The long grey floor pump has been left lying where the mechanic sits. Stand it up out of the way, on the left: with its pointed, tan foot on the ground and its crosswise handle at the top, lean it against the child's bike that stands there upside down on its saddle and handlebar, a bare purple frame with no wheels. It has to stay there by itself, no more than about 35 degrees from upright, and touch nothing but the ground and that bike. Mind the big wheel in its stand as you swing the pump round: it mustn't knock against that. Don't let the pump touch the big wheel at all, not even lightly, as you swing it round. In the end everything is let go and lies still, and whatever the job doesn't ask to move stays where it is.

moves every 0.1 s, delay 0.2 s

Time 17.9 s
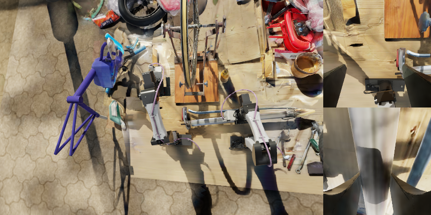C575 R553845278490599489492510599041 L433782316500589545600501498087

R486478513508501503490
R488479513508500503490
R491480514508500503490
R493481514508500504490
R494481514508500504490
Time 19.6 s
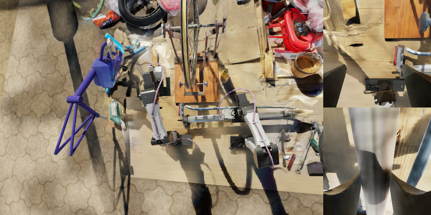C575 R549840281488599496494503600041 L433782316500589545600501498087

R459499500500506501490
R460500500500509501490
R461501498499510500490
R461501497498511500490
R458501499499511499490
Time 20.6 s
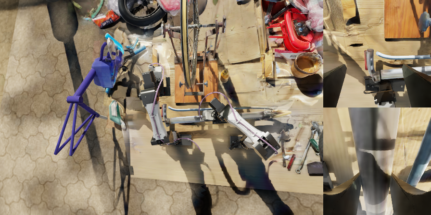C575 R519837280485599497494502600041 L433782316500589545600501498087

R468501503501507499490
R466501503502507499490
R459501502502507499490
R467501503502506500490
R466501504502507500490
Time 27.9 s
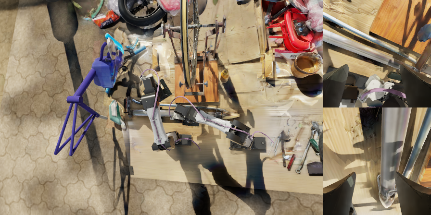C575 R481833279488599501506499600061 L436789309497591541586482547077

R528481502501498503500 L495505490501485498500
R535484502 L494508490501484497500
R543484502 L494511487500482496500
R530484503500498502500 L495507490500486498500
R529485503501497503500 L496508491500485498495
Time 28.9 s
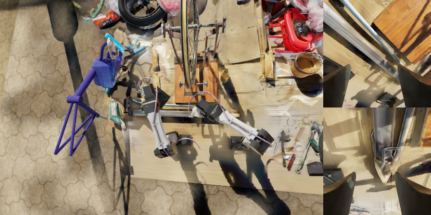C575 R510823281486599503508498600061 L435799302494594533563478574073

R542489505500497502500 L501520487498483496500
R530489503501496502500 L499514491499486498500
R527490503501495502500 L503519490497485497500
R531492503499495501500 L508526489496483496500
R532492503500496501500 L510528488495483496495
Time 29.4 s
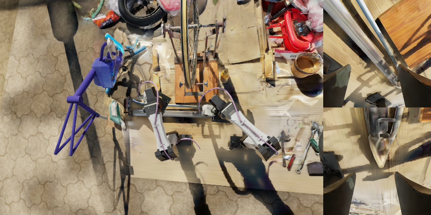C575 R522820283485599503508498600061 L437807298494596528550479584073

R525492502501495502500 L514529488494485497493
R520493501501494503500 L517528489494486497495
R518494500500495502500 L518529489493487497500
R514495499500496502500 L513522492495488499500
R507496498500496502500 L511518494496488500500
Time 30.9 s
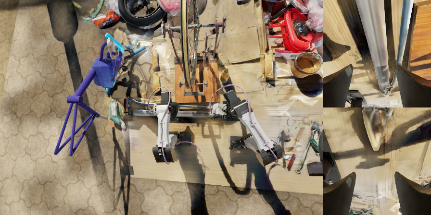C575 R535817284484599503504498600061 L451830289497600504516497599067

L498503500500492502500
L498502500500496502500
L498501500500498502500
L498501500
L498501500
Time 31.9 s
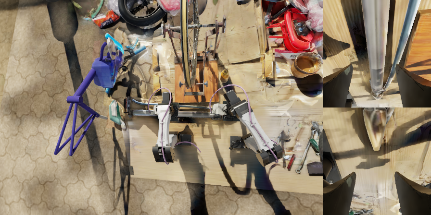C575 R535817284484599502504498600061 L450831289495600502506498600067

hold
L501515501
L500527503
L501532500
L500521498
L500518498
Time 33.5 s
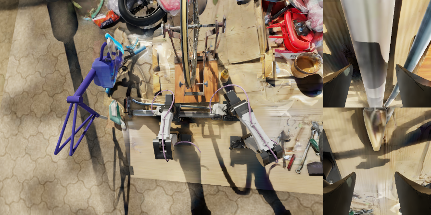C575 R535817284484599502504498600061 L451849291495600504506497600067

L498502499
L498501499
hold
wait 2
L499501499500500500460
L499500499500500500460
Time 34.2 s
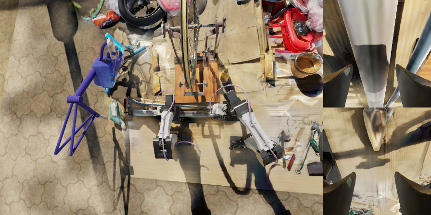C575 R535817284484599502504498600061 L451850290495600503506497600067

L499500500500500500460
L499500500500500500460
L499500500500500500460
L499500500500500500460
L497495498
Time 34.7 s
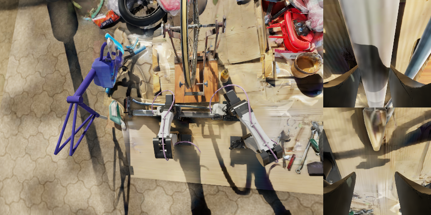C575 R535817284484599502504498600061 L451850290495600503506497600042

L495490497500500501490
L491480496502500503490
L487470496503501504490
L480455500508500507490
L476442510514500508490
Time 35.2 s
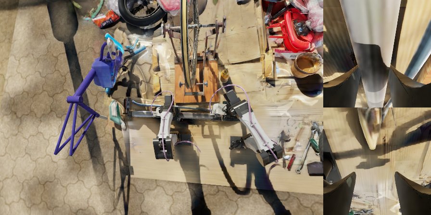C575 R535817284484599503504498600061 L448849284493600496506505600042

L476440517518500508490
L477445517518500508490
L485461514513501506490
L493472512510502504490
L498478514509502502490
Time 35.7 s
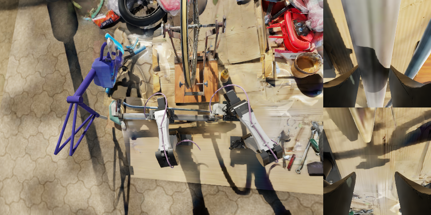C575 R535817284484599503504498600061 L440835283485599503503498600042

L499479514509501501490
L499479515510500501490
L499479515510500501490
L499481513509500501490
L500486511507500501490
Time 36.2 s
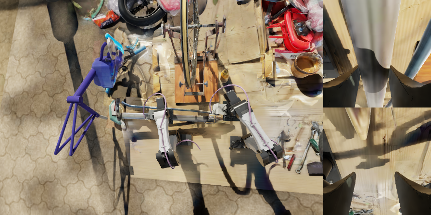C575 R535817284484599503504498600061 L439833283484599505505496600042

L501493506503500500490
L501498502
L501499501
L502499502
L501499502
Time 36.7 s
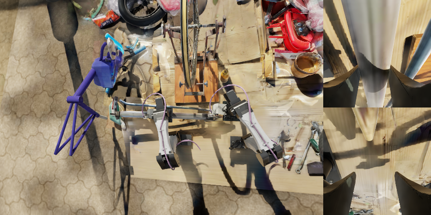C575 R535817284484599503504498600061 L439830286483598510505491599042

hold
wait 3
L494492498502498501490
L488484496503497503490
L479470493507495507490
L471460492510495511490
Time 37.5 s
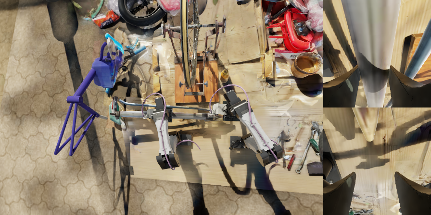C575 R535817284484599503504498600061 L438829285483598510504491599042

L464451488511495515490
L458447485510495519490
L455446483508496522490
L454445482507496525490
L453446481504497526490
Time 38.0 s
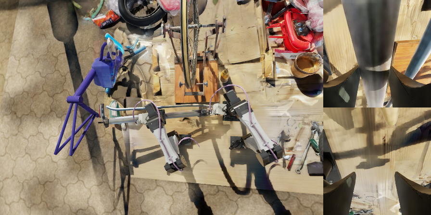C575 R535817284484599503504498600061 L425809282469592522494474596042

L452446481502497526490
L450447482500497526490
L448446485499497526490
L445448487497497526490
L445450487495498525490
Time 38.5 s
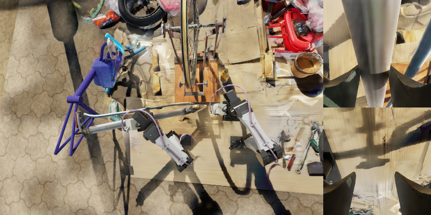C575 R535817284484599503504498600061 L409789278444578527494464593042

L444451486494498524490
L444451485494498523490
L444451485494499523490
L444451484494500523490
L444452482493500523490
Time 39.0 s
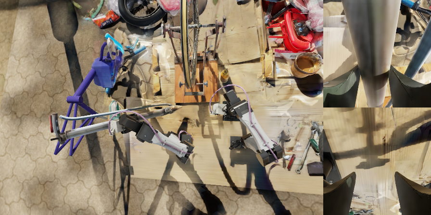C575 R535817284484599503504498600061 L383770273421558519499466594042

L444453482492501523490
L450459483491502521490
L457464484491502519490
L462467485492502518490
L475471490494502515490
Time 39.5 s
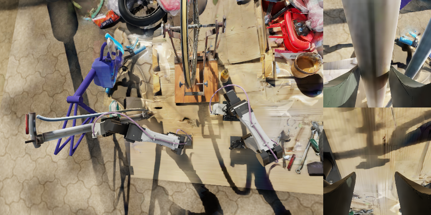C575 R535817284484599503504498600061 L360758267409540514503474597042

L474470488494502515490
L471470486494502516490
L463467483493502518490
L473469486494501516490
L479474488493502513490
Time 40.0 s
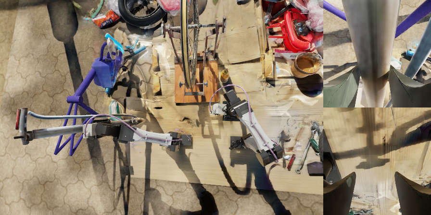C575 R535817284484599503504498600061 L345755262406531513507482598042

L482474490494502513490
L480472489494502515490
L483471488495501515490
L489472490495501513490
L492475492496501511490
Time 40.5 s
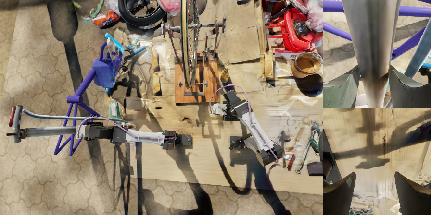C575 R535817284484599503504498600061 L336756259405527512509488599042

L492476493496501511490
L492475493497501512490
L493473492497501512490
L495474492497501511490
L495476493497500511490
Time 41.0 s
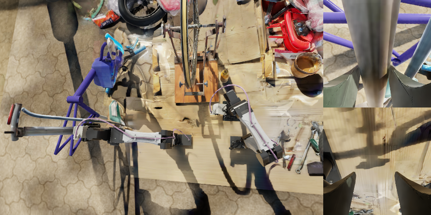C575 R535817284484599503504498600061 L331757258404525513511492599042

L496476494497500510490
L499474495498500511490
L501473495498500510490
L502474495499500510490
L502473495499500510490
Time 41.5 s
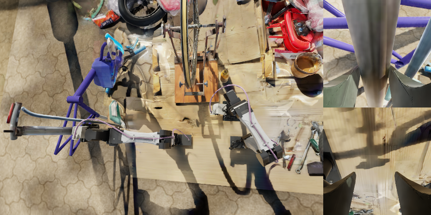C575 R535817284484599503504498600061 L329757257404524513512494599042

L502474495499500510490
L502476496499500509490
L504482498499500506490
L506487500500500504490
L506488500500500503490
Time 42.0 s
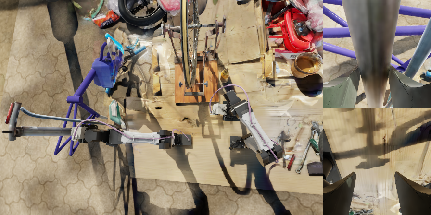C575 R535817284484599503504498600061 L328754255403519513512496599042

L506488500500500503490
L506489500500500503490
L505489500500500503490
L504491500
L501495500
hold
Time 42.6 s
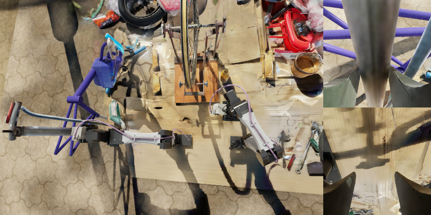C575 R535817284484599503504498600061 L329751256402516513512496599042

L498503500
L498504500
L498504500
L498504500
L498503500
L498504500
L498504500
L498503500
L498503500
L494512501499498498490
L490519501498496497490
L489521501498496496490
L490529501498497495490
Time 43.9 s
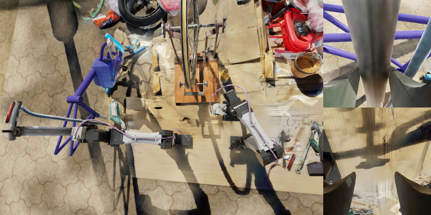C575 R535817284484599503504498600061 L329749255402514512512497599042

L490536502499498493490
L490540503499499492490
L491540503499499491490
L492534504500500493490
L490528504500500493490
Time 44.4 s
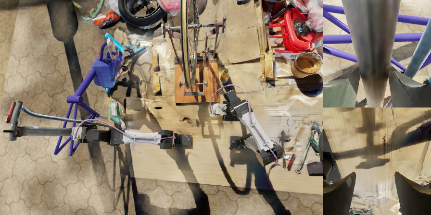C575 R535817284484599503504498600061 L328751254401514510510498600042

L488526504500500493490
L488525504500500492490
L486524504500500492490
L487519503500500493490
L489514503499499495490
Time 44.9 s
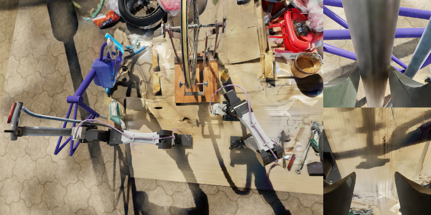C575 R535817284484599503504498600061 L326755255402517510509498600042

L490513503499499495490
L491513503500499495490
L492512504500500495490
L494512504500500496490
L495512504500500496490
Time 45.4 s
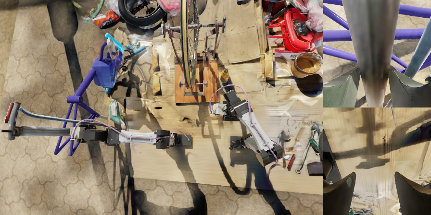C575 R535817284484599503504498600061 L324757255402519510509498600042

L495512504500500496490
L495511504500500496490
L495511504500500497490
L496510503
L497511502
L497510501
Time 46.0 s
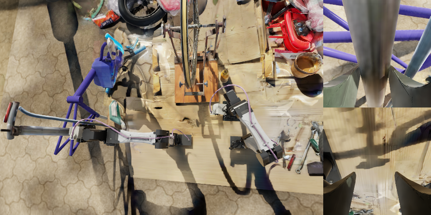C575 R535817284484599503504498600061 L323757255402520509509498600042

L498510501
L498510501
L498510501
L498510501
L498510501
L498509501
L498509501
L498509500
L498509500
L498509500
L498509500
L498509500500500498517
L498509500500500498517
L499509500500500497515
L501516499499500494500
L501515498498500495500
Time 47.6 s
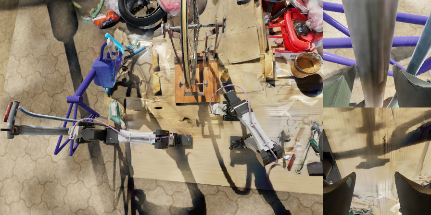C575 R535817284484599503504498600061 L322755256402517509509497600058

L500510498498500497500
L501508498499500497500
L506504498
L510500498
L520496497
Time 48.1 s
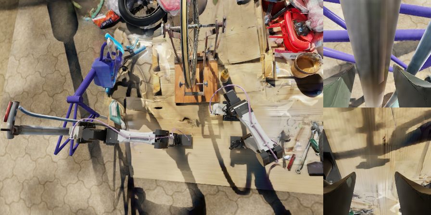C575 R535817284484599503504498600061 L323759256403522509509497600058

L530489497
L542479496499500504508
L547471496499500506508
L542474496499500506505
L536479496499500504514
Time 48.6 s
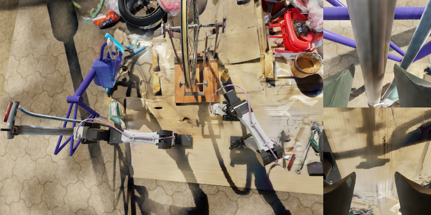C575 R535817284484599503504498600061 L332760255404525509509497600065

L530487496499500502514
L525490496499500502508
L523489496499500503500
L521489496499500503500
L516490496499500503500
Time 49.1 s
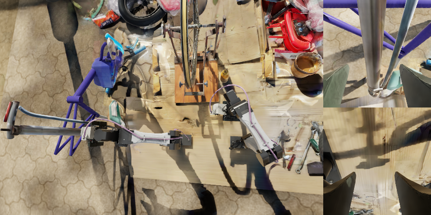C575 R535817284484599503504498600061 L343756255403524509509497600079

L514490496499500503509
L513492496499500502509
L515492496499500502505
L515490496
L516489496499500503500
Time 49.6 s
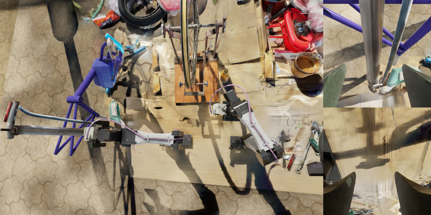C575 R535817284484599503504498600061 L346755254403524509509497600087

L513490496499500503500
L510491496
L508493496
L507494496
L507494496
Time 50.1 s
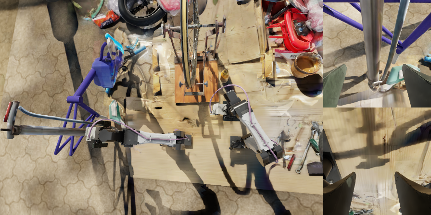C575 R535817284484599503504498600061 L349754254403523509509497600087

L507493496
L506493497
L503496498
hold
hold
hold
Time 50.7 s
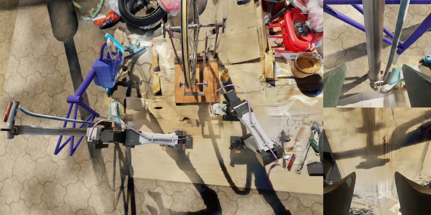C575 R535817284484599503504498600061 L351752253403521509509498600087

hold
hold
hold
hold
hold
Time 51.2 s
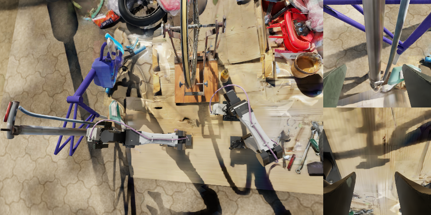C575 R535817284484599503504498600061 L351752253403521509509498600087

hold
hold
hold
hold
hold
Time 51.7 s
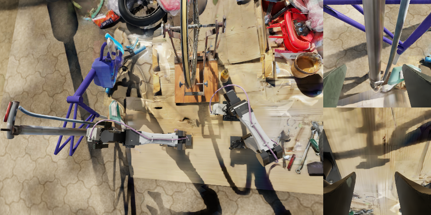C575 R535817284484599503504498600061 L351752253403521509509498600087

hold
hold
hold
hold
hold
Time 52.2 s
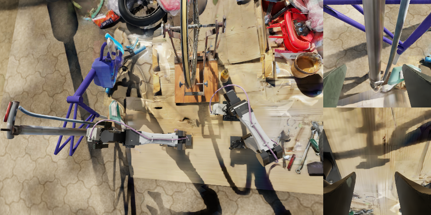C575 R535817284484599503504498600061 L351752253403521509509498600087

done
